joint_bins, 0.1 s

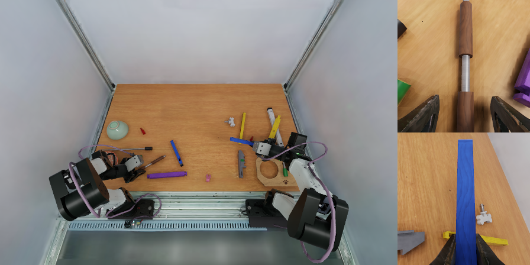R joints -19 62 25 -17 -59 -95, 260 -243 133, 57 71 -41, 74 -22 64, 14. L joints 34 79 20 -32 44 92, 184 288 17, 37 -59 -72, -84 -54 1, 48. Camera -107 4 858, 51 0 -86, 0 -100 0

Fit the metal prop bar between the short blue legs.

128 128 128 128 128 128 0 128 128 128 128 128 128 133
